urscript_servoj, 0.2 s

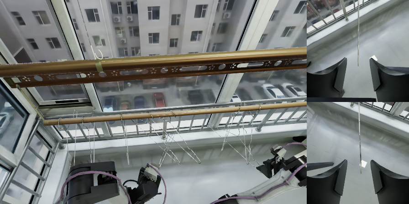R joints -72 145 95 -57 -55 -108, 233 -645 -62, 73 41 -55, 47 -88 -4, 53. L joints -76 126 40 48 -42 -26, 193 -51 -53, 79 -41 -46, -48 -88 -3, 53. Camera -112 -49 810, 70 -3 -71, -4 -100 -1
servoj([-1.2608, 2.5279, 1.6542, -0.9999, -0.9589, -1.8902]) # right
rq_move(99) # right
servoj([-1.3267, 2.2002, 0.6906, 0.8444, -0.7280, -0.4472]) # left
rq_move(101) # left

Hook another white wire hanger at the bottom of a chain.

servoj([-1.3092, 2.2199, 1.4162, -0.8077, -1.0016, -1.6156]) # right
rq_move(97) # right
servoj([-1.4437, 1.9309, 0.5828, 0.4280, -0.9835, -0.7437]) # left
rq_move(98) # left
